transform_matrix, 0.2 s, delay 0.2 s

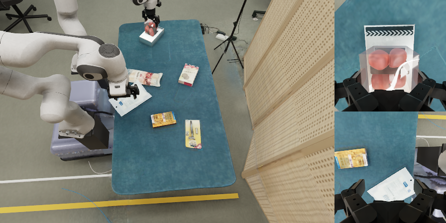R 328 -251 303, -1 0 -100, -100 -2 1, 85. L 473 510 124, 0 1 -100, 80 -60 0, 85. Camera 501 -756 1125, 4 45 -89, 100 -7 0
right matrix: 0.015 -1.000 -0.015 0.328 -1.000 -0.016 0.003 -0.251 -0.003 0.015 -1.000 0.303; gripper: 0.085
left matrix: 0.602 0.798 -0.001 0.473 0.798 -0.602 0.005 0.510 0.003 -0.004 -1.000 0.124; gripper: 0.085

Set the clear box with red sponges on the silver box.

left matrix: 0.603 0.798 -0.001 0.472 0.798 -0.603 0.006 0.510 0.004 -0.004 -1.000 0.153
